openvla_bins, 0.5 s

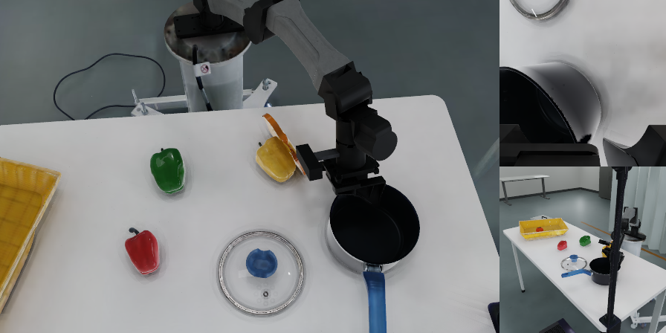R 251 55 1024, 10 82 56, -20 -53 82, 58. Camera 971, 1 -48 -87

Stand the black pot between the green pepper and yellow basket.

128 129 129 128 127 129 46
